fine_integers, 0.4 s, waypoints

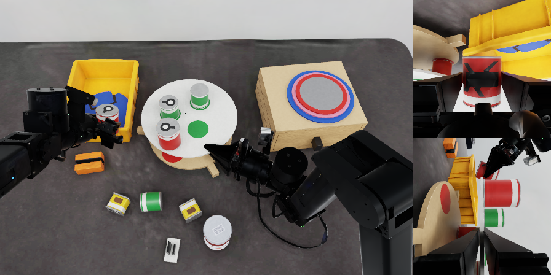R 357 -7 100, 46 89 0, 3 -2 100, 4. L 422 229 114, 67 -29 -68, 41 91 1, 49. Camera 6 -3 734, 51 0 -86, -1 -100 -1
35706,-651,9976,5155,19621,19796,393,42186,22851,11424,4879,22789,-2050,4883

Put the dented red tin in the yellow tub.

35682,-640,9967,5145,19633,19804,0,49493,25086,9586,4458,23002,-1805,503
